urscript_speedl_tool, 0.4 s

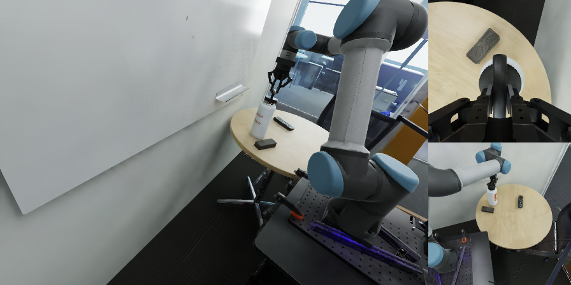R 398 337 1082, -6 99 -16, -94 0 34, 16. Camera 625, 12 56 82, 98 -20 0

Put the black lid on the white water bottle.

speedl(in_tool([0.010, 0.000, 0.006, -0.01, -0.17, 0.00]), a=5)
rq_move(254)
